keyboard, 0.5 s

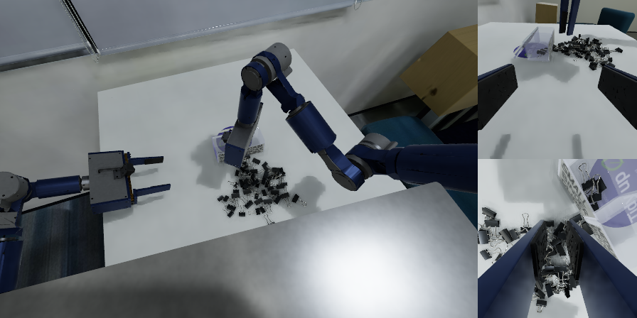R -1 579 358, -10 99 4, 33 0 94, 19. L -219 570 303, 87 35 34, 36 0 -93, 86. Base. Head -14 58. Camera 655, 0 85 52, 100 0 0

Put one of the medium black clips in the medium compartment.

R> d15 f9 s23 e5 l2
